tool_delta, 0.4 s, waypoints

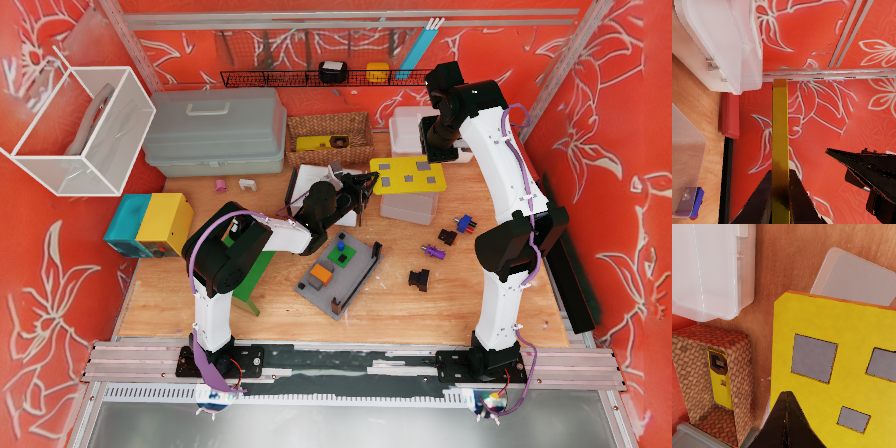R 209 606 557, -3 92 39, 12 39 -91, 0. L 85 666 532, 74 -1 67, -1 -100 -1, 7. Camera 845, -2 86 51, 100 2 0

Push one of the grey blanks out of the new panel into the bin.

R501506507500500500500 L501504501499500500493
